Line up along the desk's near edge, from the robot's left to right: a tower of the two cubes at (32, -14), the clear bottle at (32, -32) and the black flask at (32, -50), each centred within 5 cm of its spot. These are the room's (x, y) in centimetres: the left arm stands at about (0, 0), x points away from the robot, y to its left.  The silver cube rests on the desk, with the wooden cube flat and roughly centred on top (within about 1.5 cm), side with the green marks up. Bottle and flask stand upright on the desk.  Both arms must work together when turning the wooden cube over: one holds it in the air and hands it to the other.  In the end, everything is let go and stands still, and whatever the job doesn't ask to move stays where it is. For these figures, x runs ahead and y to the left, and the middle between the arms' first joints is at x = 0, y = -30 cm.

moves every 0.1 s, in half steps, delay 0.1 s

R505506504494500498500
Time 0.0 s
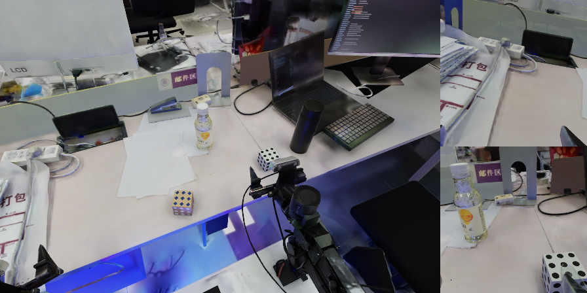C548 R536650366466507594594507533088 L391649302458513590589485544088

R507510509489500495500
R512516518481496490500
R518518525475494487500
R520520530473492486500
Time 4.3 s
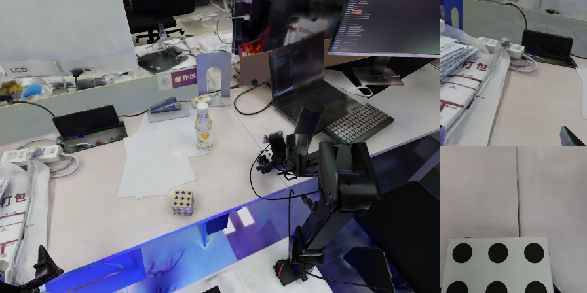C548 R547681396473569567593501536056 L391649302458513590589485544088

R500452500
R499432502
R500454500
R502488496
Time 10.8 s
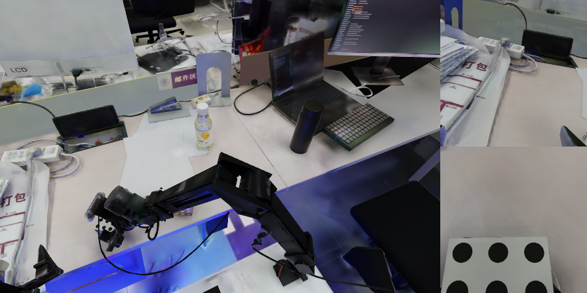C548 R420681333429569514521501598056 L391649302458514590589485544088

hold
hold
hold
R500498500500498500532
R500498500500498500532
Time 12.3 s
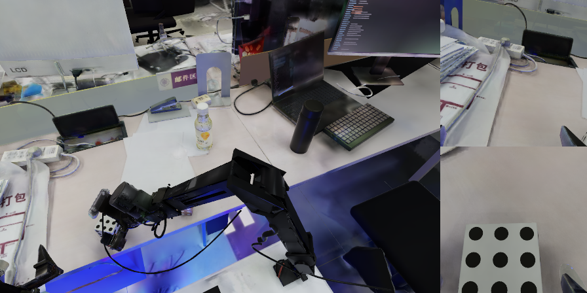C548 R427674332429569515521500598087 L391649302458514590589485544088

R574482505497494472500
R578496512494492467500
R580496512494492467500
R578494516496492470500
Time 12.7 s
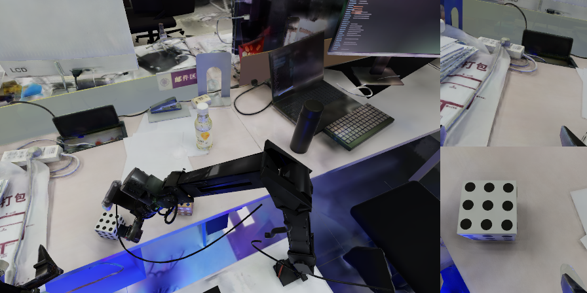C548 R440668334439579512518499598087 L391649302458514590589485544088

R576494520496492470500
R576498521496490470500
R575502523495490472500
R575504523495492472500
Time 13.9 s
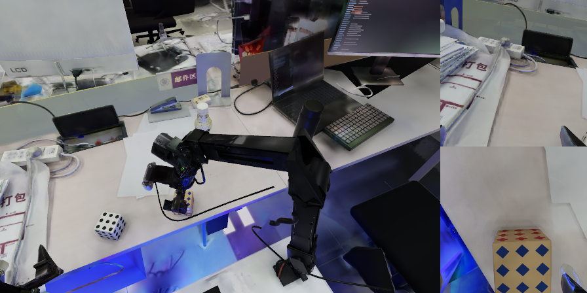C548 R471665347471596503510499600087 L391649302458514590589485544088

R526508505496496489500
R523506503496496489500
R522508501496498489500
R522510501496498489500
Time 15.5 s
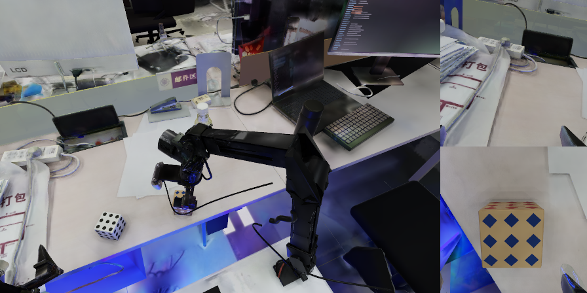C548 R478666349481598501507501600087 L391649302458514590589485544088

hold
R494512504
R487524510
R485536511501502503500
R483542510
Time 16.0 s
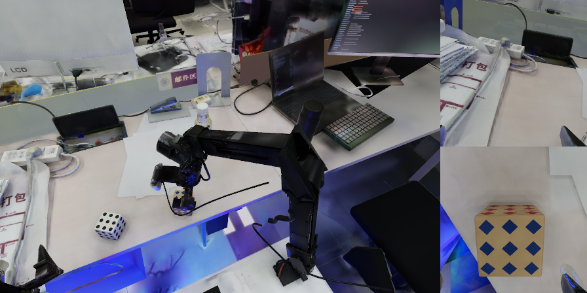C548 R477669350482598500507501600087 L391649302458514590589485544088

R486544507
R487544505
R488542502
R488542502
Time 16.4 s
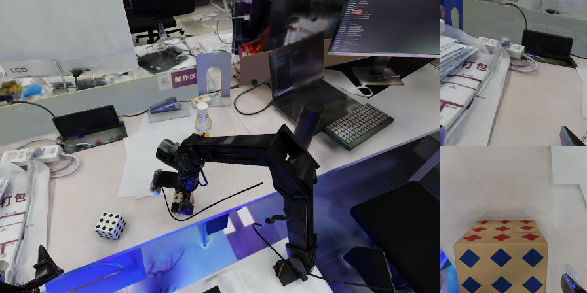C548 R475676351481598500507501600087 L391649302458514590589485544088

R493526501500502500460
R495510502500502500460
R497500501502502501460
R499500502501502503460
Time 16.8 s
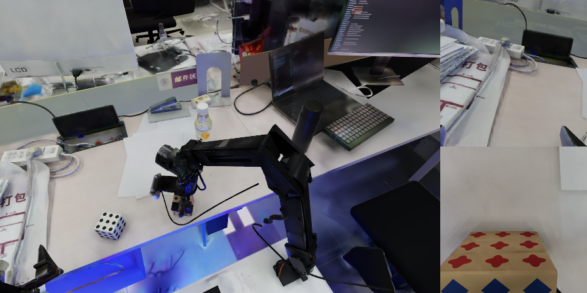C548 R474682351482598500507501600057 L391649302458514590589485544088

R499500502501502503460
R499500502499502502460
R499488502
R497478501
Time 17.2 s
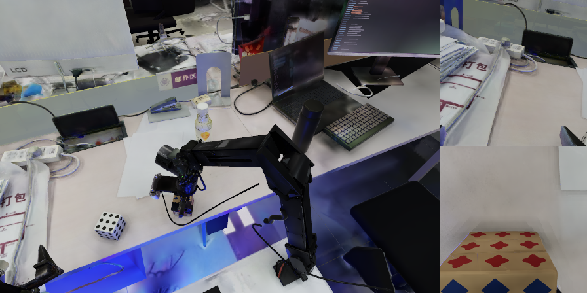C548 R474682351481598501508501600057 L391649302458514590589485544088

R498452499
R501430498
R503448499
R504478495
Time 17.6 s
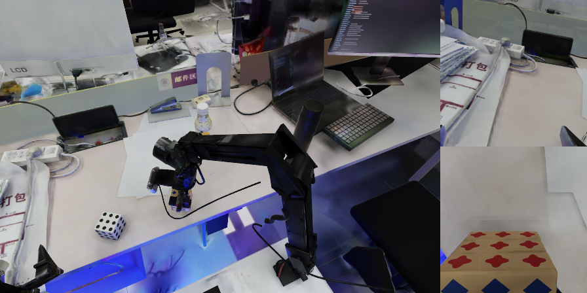C548 R473675351481598501508501600057 L391649302458514590589485544088

R506498496
R503498497
hold
hold
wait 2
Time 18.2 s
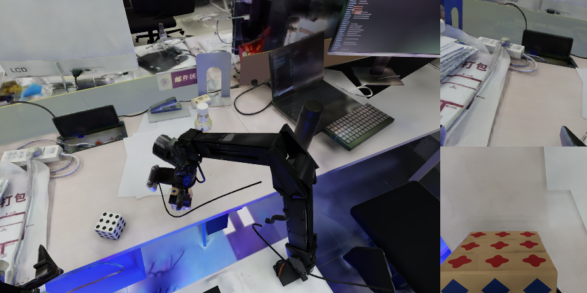C548 R474672351481598500508501600057 L391649302458514590589485544088

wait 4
R496496498497502503490 L507500505500506500500
R494494498491504505490 L514498513502510501500
R488486497479510513490 L531494524504522502500
R482480497471516518490 L540490533505530504500
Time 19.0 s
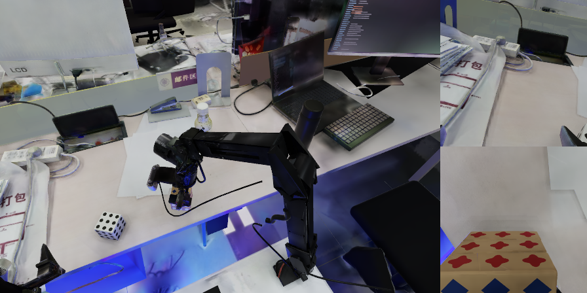C548 R473671351479598496510506599057 L392650304462514591590485540088

R477480492467518521490 L547488538507536505500
R478482491465516520490 L548486536508538506500
R476482490463516521490 L547484533508538506500
R475480492463518521490 L547484533508538506500
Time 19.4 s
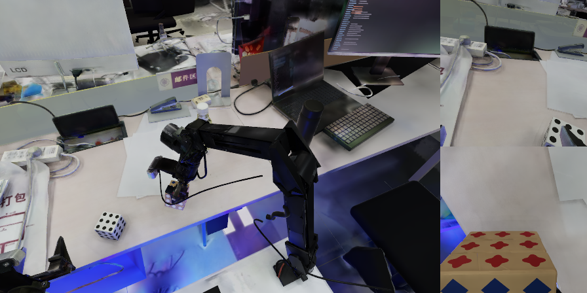C548 R471668350467593483519524595057 L399649309479512597596484522088

R476478490465518522490 L545484532510536507500
R473476491464516524490 L544482530510536507500
R473476491464516524490 L544482530510536507500
R475478492464516524490 L546480529510538507500
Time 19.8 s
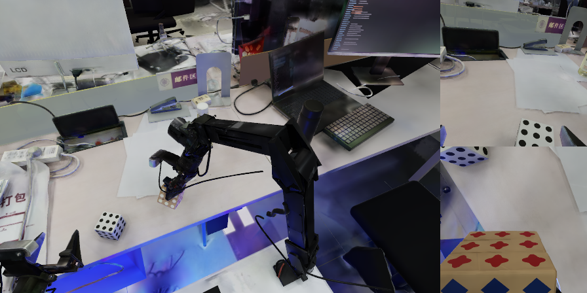C548 R467663349451580467526550583057 L408649316505510599599485497088

R475480492465518522490 L544476530512536507500
R473476491464518524490 L543478527512536507500
R473472493464516524490 L543482527512536507500
R474468495463516525490 L543482527512538507500
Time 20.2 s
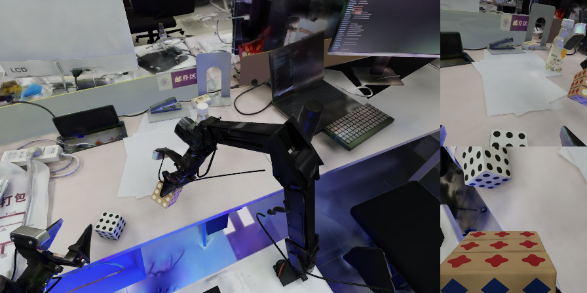C548 R463661348437565458528570566057 L416648322527507596595486474088

R474468495465516526490 L544484525512538507500
R475466493465516526490 L544486525510538507500
R474464495465516526490 L544488525510536507500
R476462496464516528490 L542490524508536506500
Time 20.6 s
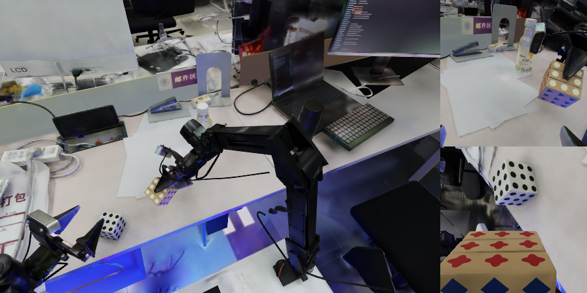C548 R460657347424547454525586545057 L424647327549504587587490451088

R477462497465516526490 L543494523508536506500
R477460499467516527490 L543496523509536504500
R482468501479510519490 L528496512507524503500
R483468499481508518490 L524494510506520502500
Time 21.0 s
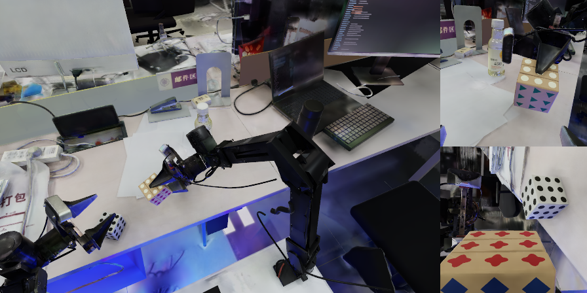C548 R457653347414526456518596522057 L431646332567502574574493433088

R486474498481508518490 L525496513505522504500
R486474496481508518490 L525500513503522503500
R489480500490504513490 L517502505502514501500
R489484500492504509490 L515502504502512501500
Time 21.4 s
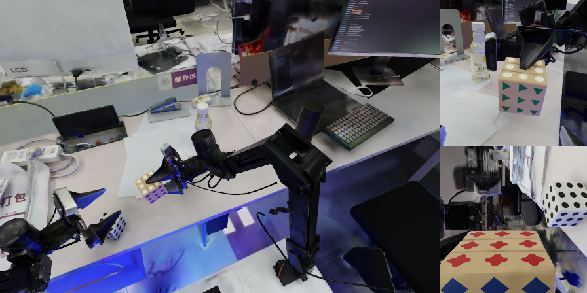C548 R455650346410514459511599510057 L435646335576501565565496424088

R491488501492506509490 L515498506504512502500
R491490501492506509490 L515498506504514502500
R489488504492508509490 L515498506502514501500
R489488504492508509490 L515498506502512501500
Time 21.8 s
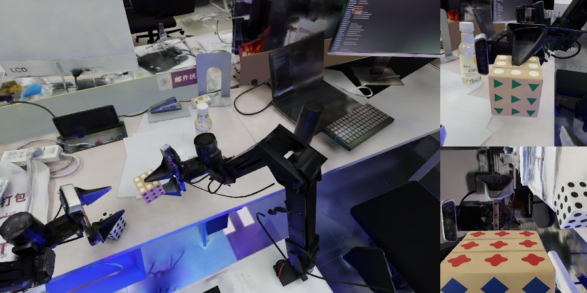C548 R453648346408507461507600502057 L437646336581500559559497420088

R490488502493508510490 L515500506501512503500
R494490504497506507490 L510502502501508503500
R496492505499504506490 L504502500
R496496505
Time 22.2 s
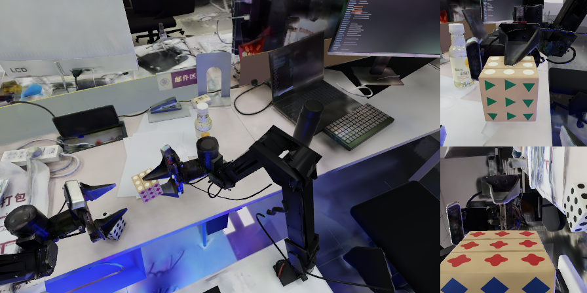C548 R453647346407502463504600497057 L439646337584501555555498416088

R496498505
R496498505505504504490
R496498505506504502490
R497498503
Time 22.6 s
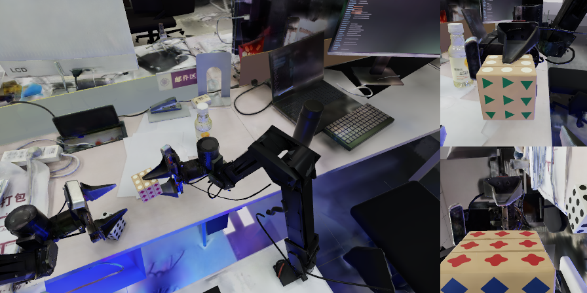C548 R452647346407501464503600497057 L439646337584501554554498416088

hold
hold
hold
L509500504
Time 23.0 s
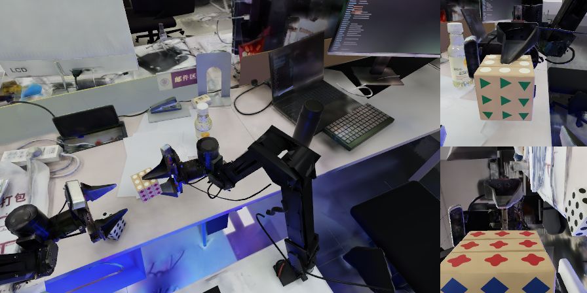C548 R452647346406502465503600498057 L439646337584501554554498416088

L516500509
L528502521
L539504530
L525504522
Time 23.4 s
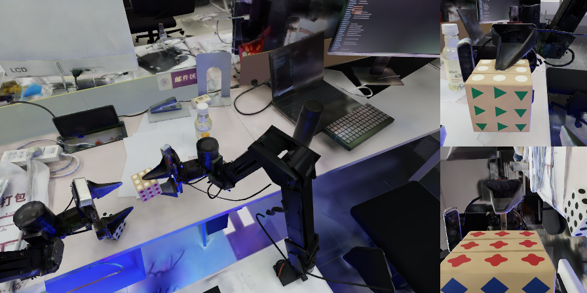C548 R452647346406502465503600498057 L444646339585501553553499415088

L520502519
L524502521
L527502523
L515502515
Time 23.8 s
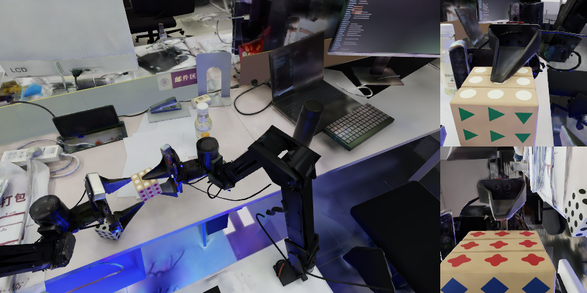C548 R452647346406502465503600498057 L450647343585501553553498415088

L510500513
L510500513
L512502512
L512502512
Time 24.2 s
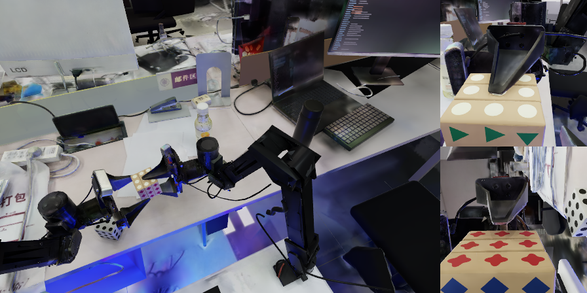C548 R452647346406502465503600498057 L452647345585501553553498415088

L511500511
L511500511
L509502510
L506502507498498499460
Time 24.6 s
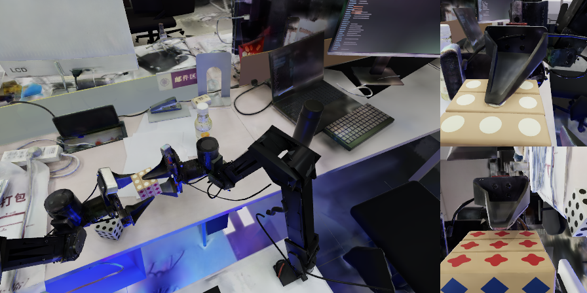C548 R452647346406502465503600498057 L455647347585501553553498415088

L500500504499498497460
L498500504501498498460
L499498502500498500460
L500498500500500500460
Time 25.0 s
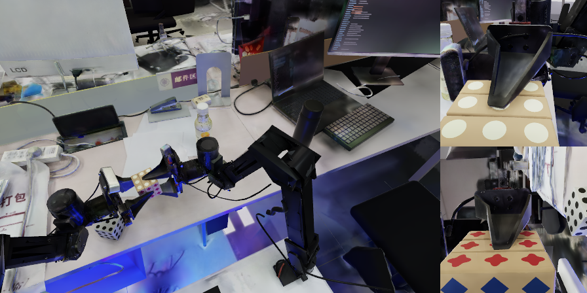C548 R452647346407502464503600498057 L455648348584501554554498416057

L500498500500500500460
hold
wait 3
R500500500499500502532
R500500500499500502532
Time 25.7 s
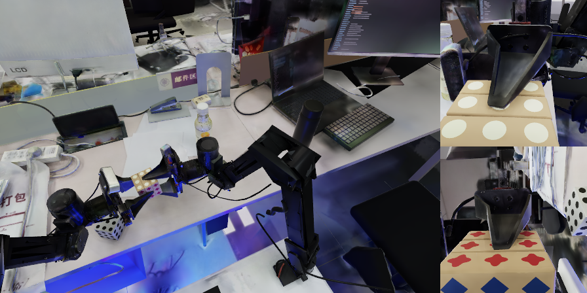C548 R452647346407502464502600498060 L455647348584501554554498416057

R500502500500498500526
R503510499495498496507
R503510499
R503508499
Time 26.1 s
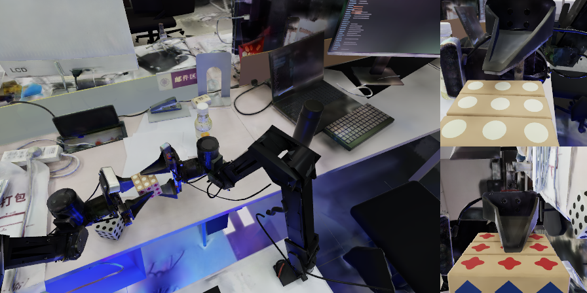C548 R452645346406500465501600499087 L455648348584502554554498416057

R501508498
R512506503 L490498493
R523502508 L481498488
R543498516502500501500 L470500478497498503490
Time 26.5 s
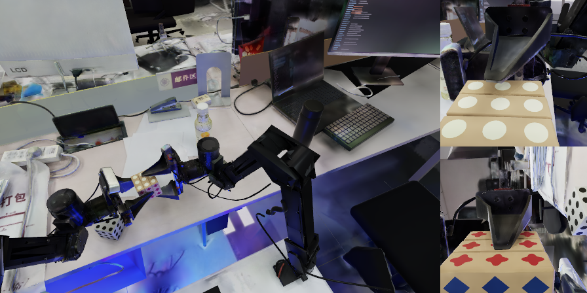C548 R453647347407501464503600497087 L455647347584501554554498416057

R559494521 L459500474491496505490
R561498526519506497500 L467504480481492514490
R554502527533512494500 L480512487471488518490
R545508526539514491500 L488516493467486521490
